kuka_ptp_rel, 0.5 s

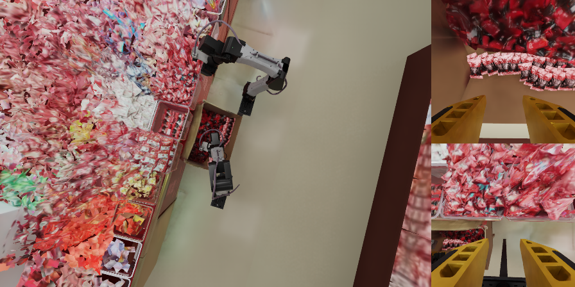R joints -1 70 81 -72 -1 -2, 276 -302 260, 49 2 -87, 3 -100 0, 40. L joints -66 106 40 -23 -1 -65, 106 75 -73, 3 0 -100, -1 -100 0, 46. Camera 95 114 1182, 2 -7 -100, -96 -29 0

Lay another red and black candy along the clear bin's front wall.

R: GRIP(39.5)
L: PTP_REL {A1 -0.07, A2 14.82, A3 0.55, A4 13.43, A5 1.41, A6 -0.03}
L: GRIP(46.3)
